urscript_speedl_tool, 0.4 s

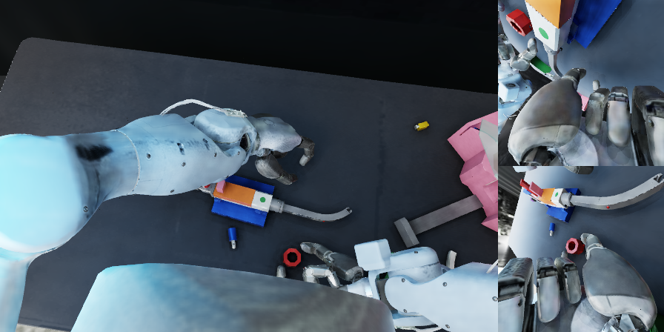R 84 747 80, -64 34 69, 74 0 68, 49, tips -58 -64 200, -55 -121 201, -27 -76 98, -7 -80 92, 11 -87 83. L 97 741 253, 37 88 -29, 48 8 87, 28, tips -48 78 196, -47 114 196, -22 76 100, -3 78 94, 16 85 83. Camera 773, 0 94 33, 100 0 0

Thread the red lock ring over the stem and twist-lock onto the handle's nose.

speedl(in_tool([-0.005, 0.000, 0.003, -0.02, -0.01, 0.01]), a=5) # right
rq_move(255) # right
set_thumb([0.011, -0.026, -0.006]) # right
set_index([0.011, 0.023, -0.005]) # right
set_middle([0.000, 0.000, 0.000]) # right
set_ring([0.000, 0.000, 0.000]) # right
set_little([0.000, 0.000, 0.000]) # right
speedl(in_tool([0.000, 0.000, 0.000, 0.00, 0.00, 0.00]), a=5) # left
rq_move(177) # left
set_thumb([0.000, 0.000, 0.000]) # left
set_index([0.000, 0.000, 0.000]) # left
set_middle([0.000, 0.000, 0.000]) # left
set_ring([0.000, 0.000, 0.000]) # left
set_little([0.000, 0.000, 0.000]) # left
